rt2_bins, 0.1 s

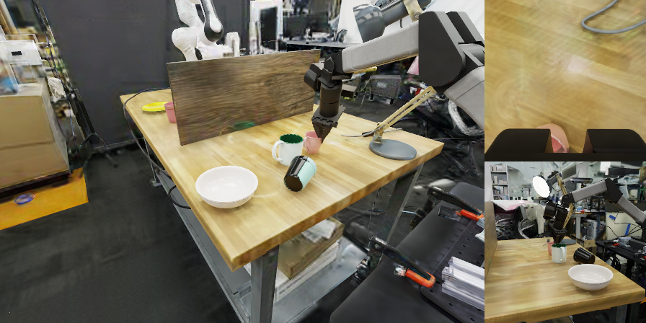R 524 -120 54, 20 -38 -90, -95 -31 -8, 5. Camera 94 503 387, 71 -50 -50, -58 -81 -2

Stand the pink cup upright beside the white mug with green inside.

0 129 127 129 127 127 128 255
